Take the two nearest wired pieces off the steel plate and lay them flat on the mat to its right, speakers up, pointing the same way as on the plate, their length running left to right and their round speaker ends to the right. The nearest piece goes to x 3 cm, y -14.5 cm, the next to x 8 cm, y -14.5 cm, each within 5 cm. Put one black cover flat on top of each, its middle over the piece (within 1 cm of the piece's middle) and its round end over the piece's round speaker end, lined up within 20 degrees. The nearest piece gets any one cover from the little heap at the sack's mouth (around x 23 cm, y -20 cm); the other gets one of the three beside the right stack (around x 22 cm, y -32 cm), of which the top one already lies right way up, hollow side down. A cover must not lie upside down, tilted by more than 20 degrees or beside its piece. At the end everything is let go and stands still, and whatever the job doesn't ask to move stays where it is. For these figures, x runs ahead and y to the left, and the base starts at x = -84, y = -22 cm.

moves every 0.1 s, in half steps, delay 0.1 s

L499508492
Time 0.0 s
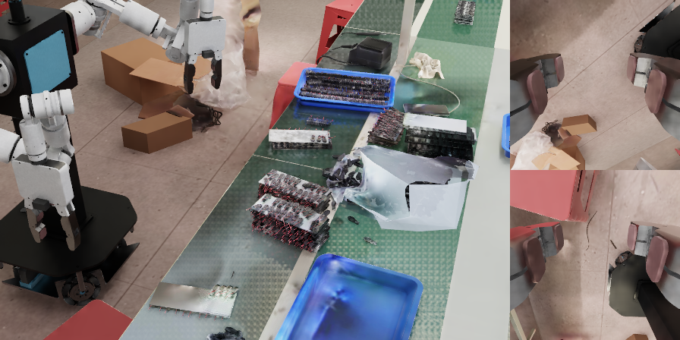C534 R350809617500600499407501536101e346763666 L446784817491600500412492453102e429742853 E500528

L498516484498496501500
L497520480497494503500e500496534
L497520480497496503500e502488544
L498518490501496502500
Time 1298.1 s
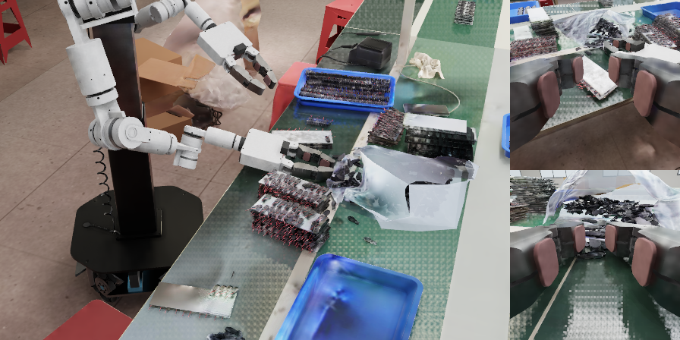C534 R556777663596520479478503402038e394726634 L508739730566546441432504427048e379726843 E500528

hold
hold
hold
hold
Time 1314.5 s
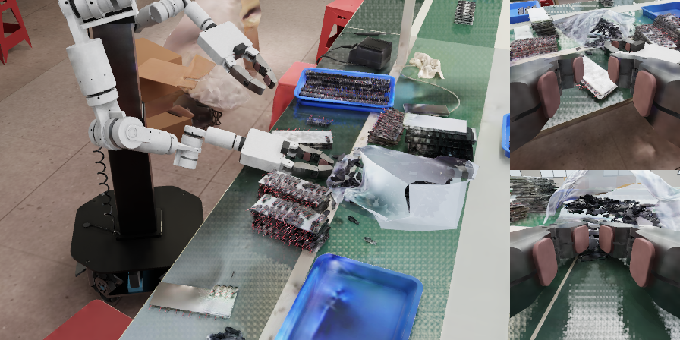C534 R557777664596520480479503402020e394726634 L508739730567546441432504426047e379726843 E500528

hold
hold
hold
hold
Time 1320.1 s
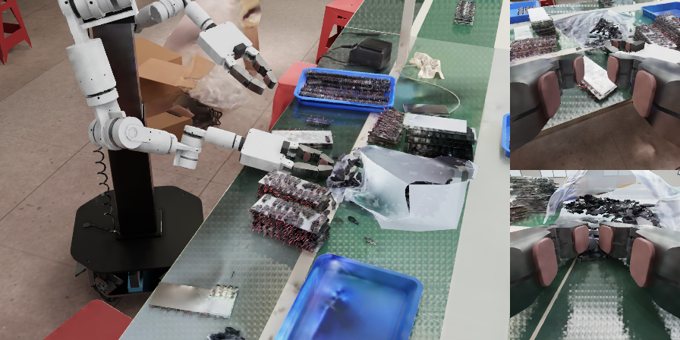C534 R557777664596520480479503402020e394726634 L508739730567546441432504426045e379726843 E500528

hold
hold
hold
hold
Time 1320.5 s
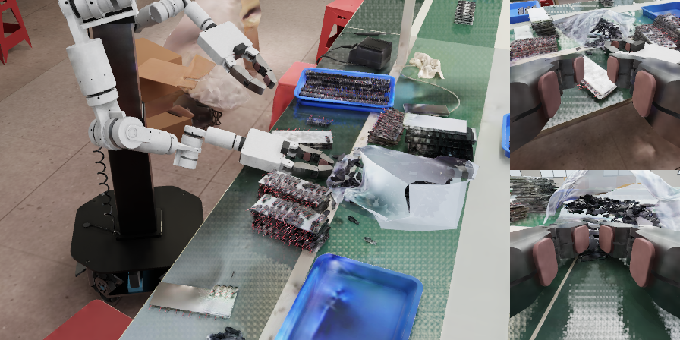C534 R557777664596520480479503402020e394726634 L508739730567546441432504426045e379726843 E500528

hold
hold
hold
hold
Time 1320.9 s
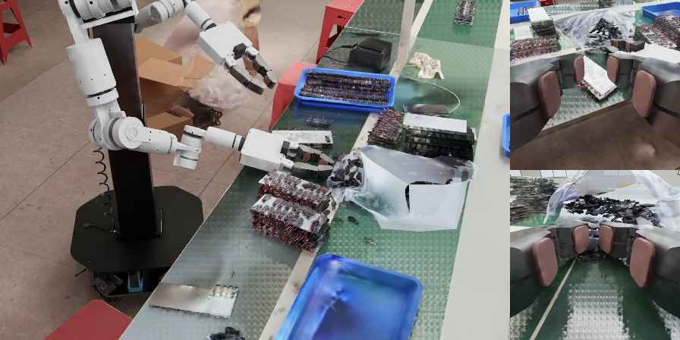C534 R557777664596520480479503402020e394726634 L508739730567546441432504426046e379726843 E500528

hold
hold
hold
hold
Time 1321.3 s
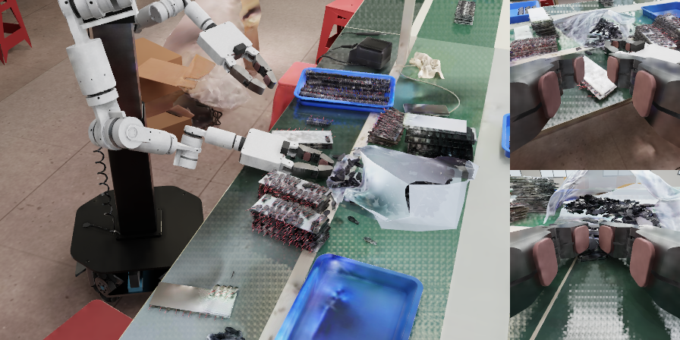C534 R557777664596520480479503402020e394726634 L508739730567546441432504426046e379726843 E500528

hold
hold
hold
hold
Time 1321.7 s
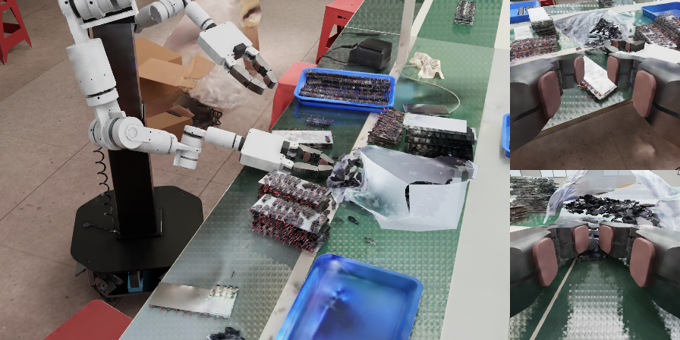C534 R557777664596520480479503402020e394726634 L508739730567546441432504426046e379726843 E500528

hold
hold
hold
hold
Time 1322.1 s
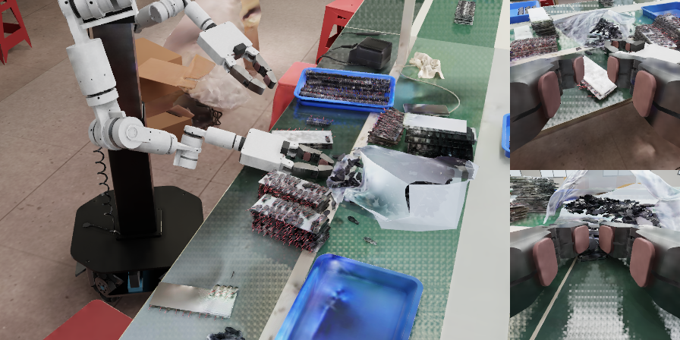C534 R557777664596520480479503402020e394726634 L508739730567546441432504426046e379726843 E500528

hold
hold
hold
hold
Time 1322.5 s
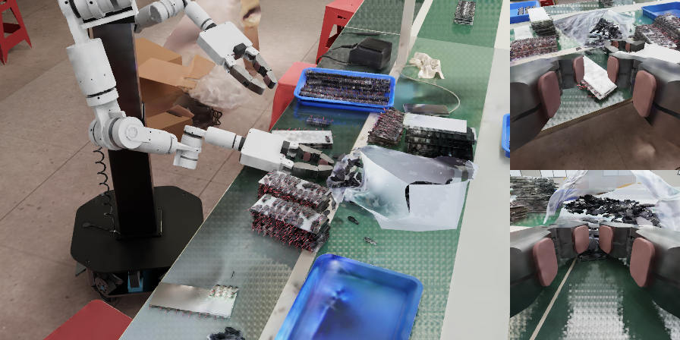C534 R557777664596520480479503402020e394726634 L508739730567546441432504426046e379726843 E500528

hold
hold
hold
hold
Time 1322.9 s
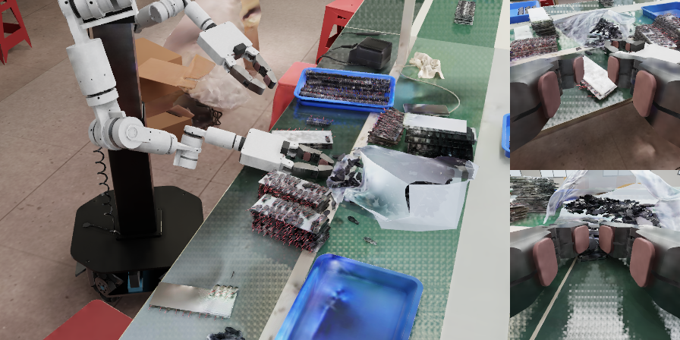C534 R557777664596520480479503402020e394726634 L508739730567546441432504426047e379726843 E500528

hold
hold
hold
hold
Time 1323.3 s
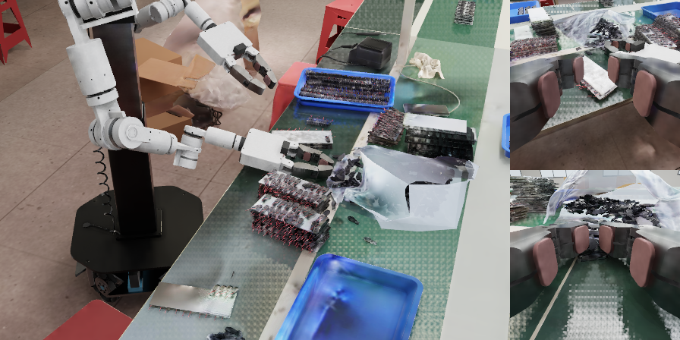C534 R557777664596520480479503402020e394726634 L508739730567546441432504426047e379726843 E500528

hold
hold
hold
hold
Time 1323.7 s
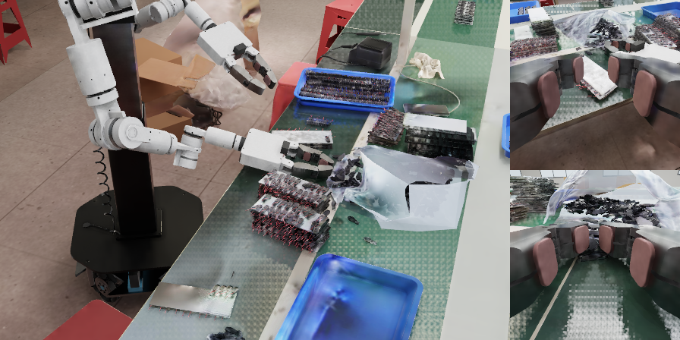C534 R557777664596520480479503402020e394726634 L508739730567546441432504426047e379726843 E500528

hold
hold
hold
hold
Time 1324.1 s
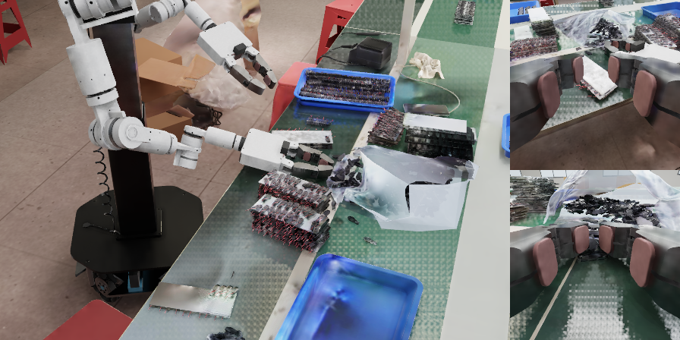C534 R557777664596520480479503402020e394726634 L508739730567546441432504426048e379726843 E500528

hold
hold
hold
hold
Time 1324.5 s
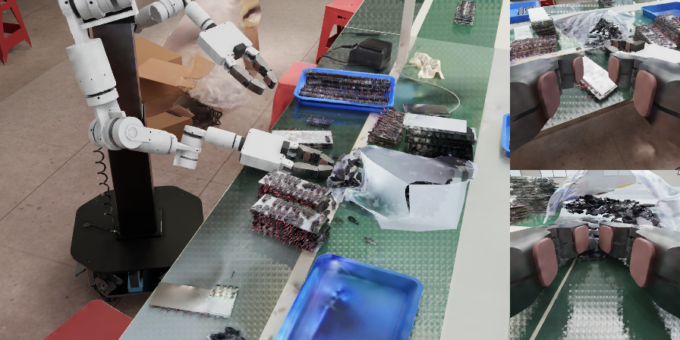C534 R557777664596520480479503402020e394726634 L508739730567546441432504426048e379726843 E500528

hold
hold
hold
hold
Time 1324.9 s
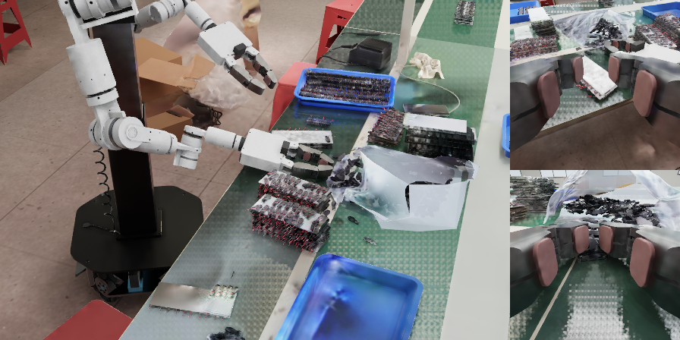C534 R557777664596520480479503402020e394726634 L508739730567546441432504426048e379726843 E500528

hold
hold
hold
hold
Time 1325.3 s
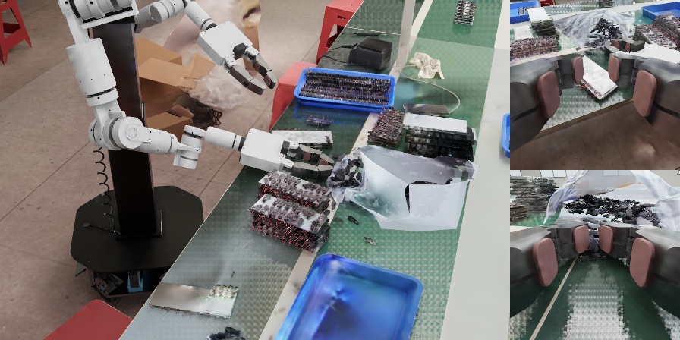C534 R557777664596520480479503402020e394726634 L508739730567546441432504426048e379726843 E500528

hold
hold
hold
hold
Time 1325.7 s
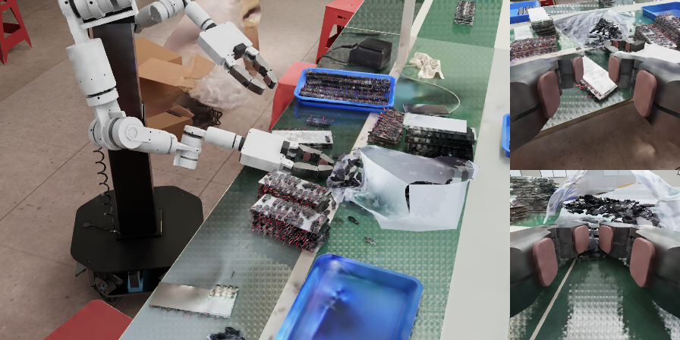C534 R557777664596520480479503402020e394726634 L508739730567546441432504426047e379726843 E500528

hold
hold
hold
hold
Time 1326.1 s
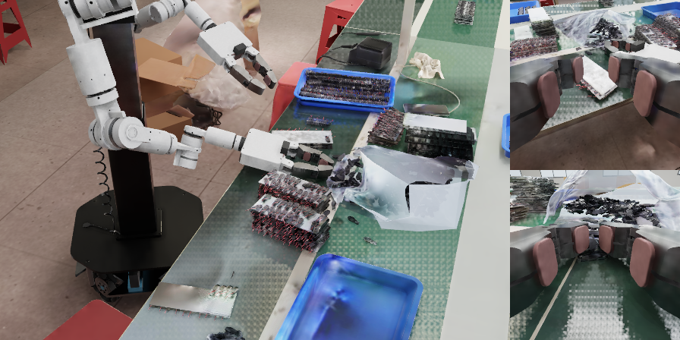C534 R557777664596520480479503402020e394726634 L508739730567546441432504426047e379726843 E500528

hold
hold
hold
hold
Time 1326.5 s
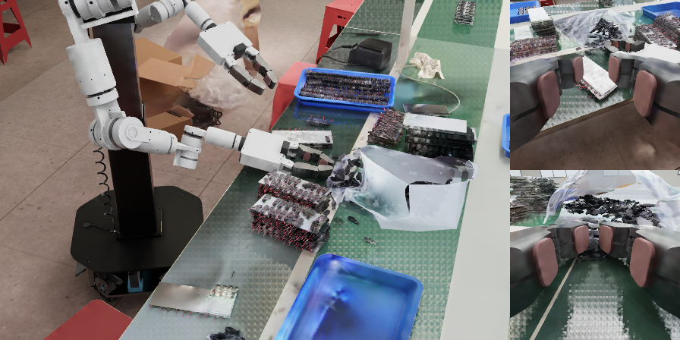C534 R557777664596520480479503402020e394726634 L508739730567546441432504426047e379726843 E500528

hold
hold
hold
hold
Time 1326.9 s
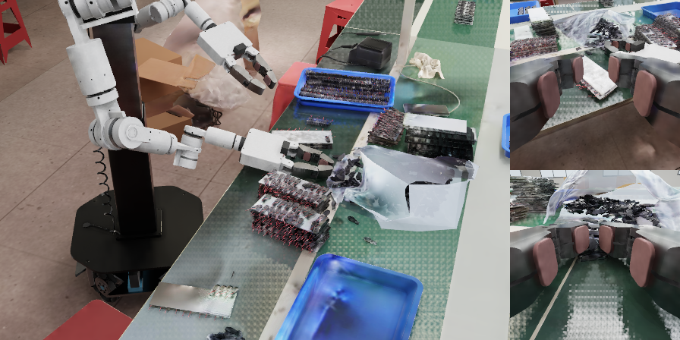C534 R557777664596520480479503402020e394726634 L508739730567546441432504426047e379726843 E500528

hold
hold
hold
hold
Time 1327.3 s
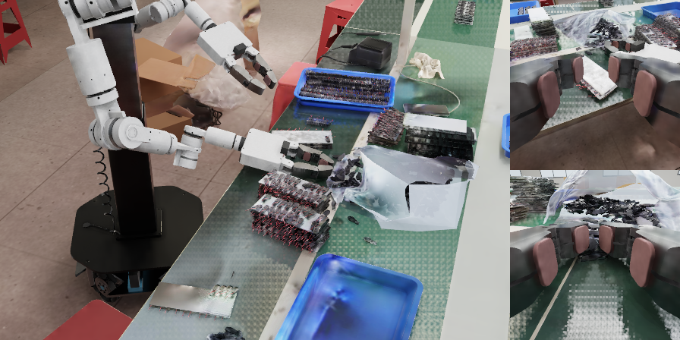C534 R557777664596520480479503402020e394726634 L508739730567546441432504426047e379726843 E500528

hold
hold
hold
hold
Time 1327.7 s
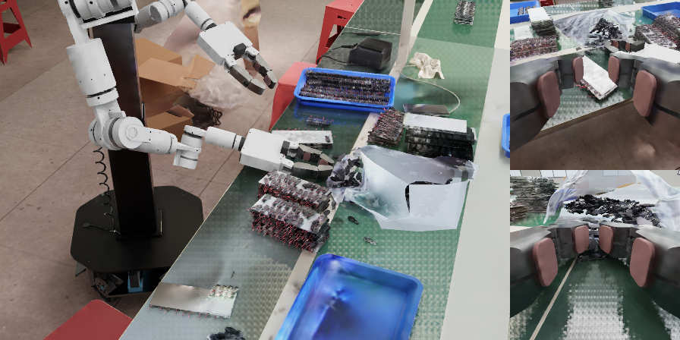C534 R557777664596520480479503402020e394726634 L508739730567546441432504426046e379726843 E500528

hold
hold
hold
hold
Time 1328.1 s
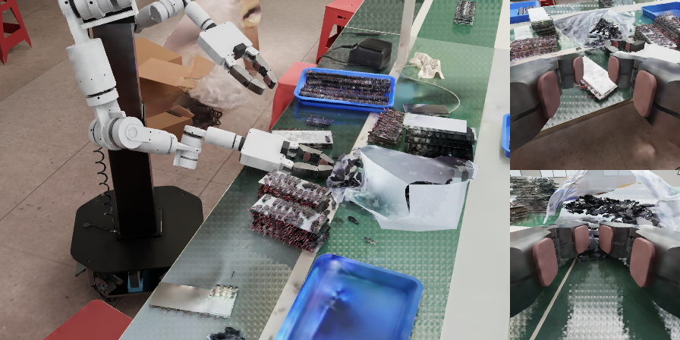C534 R557777664596520480479503402020e394726634 L508739730567546441432504426046e379726843 E500528

hold
hold
hold
hold
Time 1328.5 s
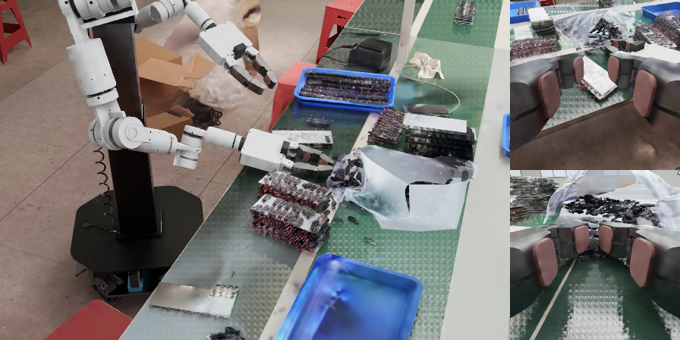C534 R557777664596520480479503402020e394726634 L508739730567546441432504426046e379726843 E500528

hold
hold
hold
hold
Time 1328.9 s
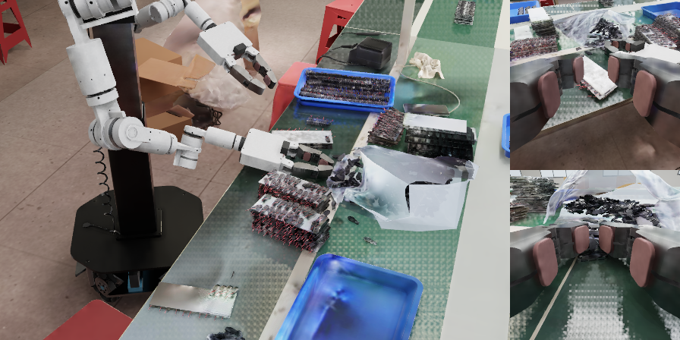C534 R557777664596520480479503402020e394726634 L508739730567546441432504426045e379726843 E500528

hold
hold
hold
hold
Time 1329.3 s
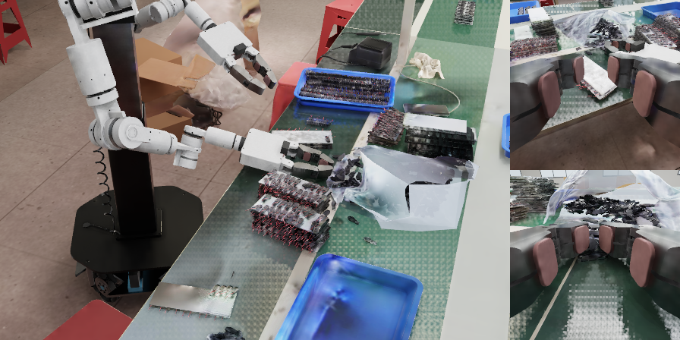C534 R557777664596520480479503402020e394726634 L508739730567546441432504426045e379726843 E500528

hold
hold
hold
hold
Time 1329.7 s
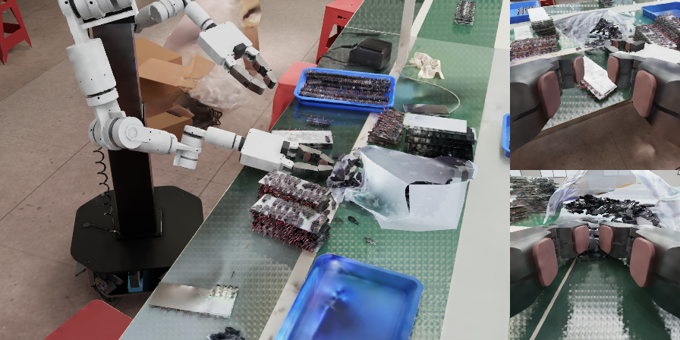C534 R557777664596520480479503402020e394726634 L508739730567546441432504426045e379726843 E500528

hold
R500500500500500500527
R500502500500500500527
R500500500500500500512
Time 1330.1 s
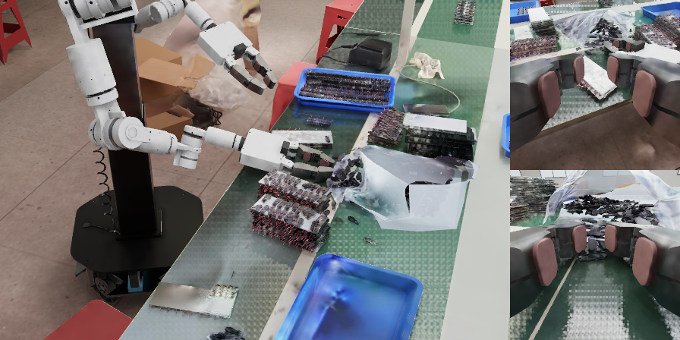C534 R556777663596520479478503402037e394726634 L508739730566546441432504426045e379726843 E500528

hold
hold
hold
hold
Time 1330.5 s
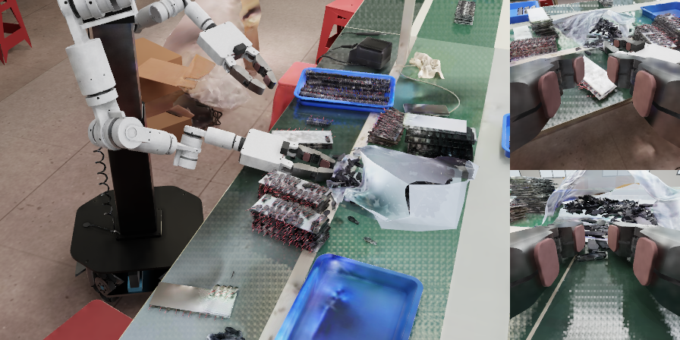C534 R556777663596520479478503402044e394726634 L508739730566546441432504427045e379726843 E500528

hold
hold
hold
hold
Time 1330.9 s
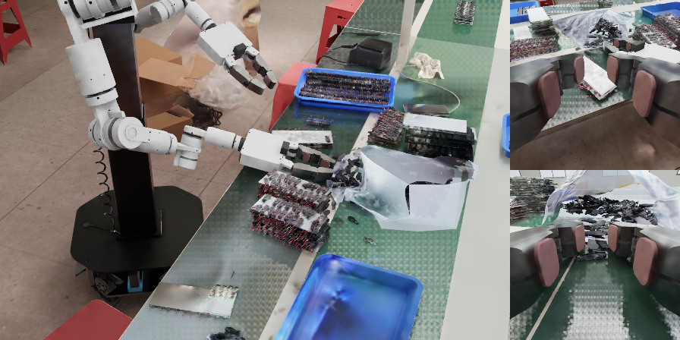C534 R556777663596520479478503402044e394726634 L508739730566546441432504427046e379726843 E500528

hold
hold
hold
hold
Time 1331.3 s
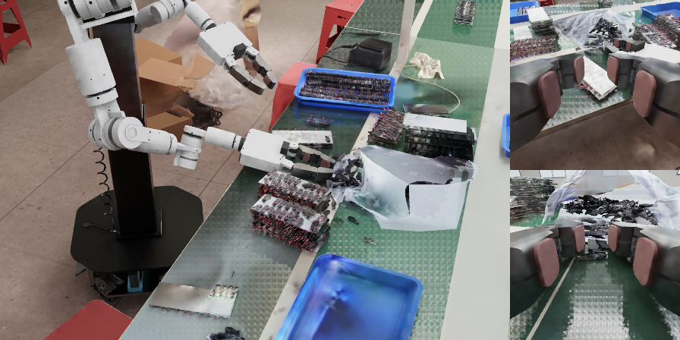C534 R556777663596520479478503402044e394726634 L508739730566546441432504427046e379726843 E500528

hold
hold
hold
hold
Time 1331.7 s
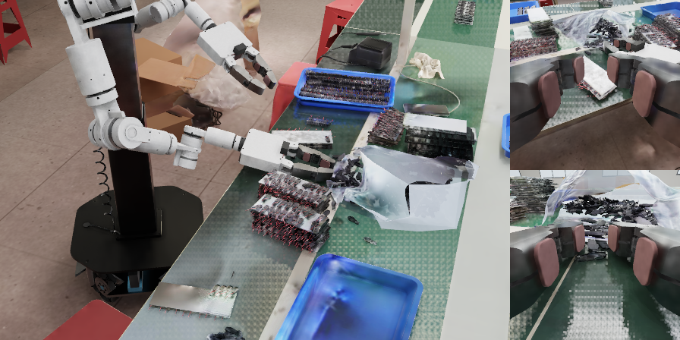C534 R556777663596520479478503402044e394726634 L508739730566546441432504427046e379726843 E500528

hold
hold
hold
hold
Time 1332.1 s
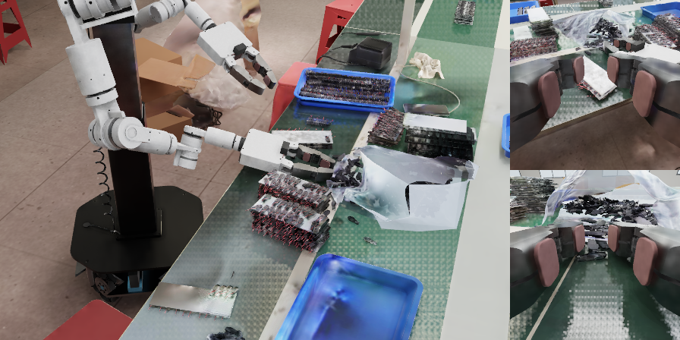C534 R556777663596520479478503402044e394726634 L508739730566546441432504427046e379726843 E500528

hold
hold
hold
hold
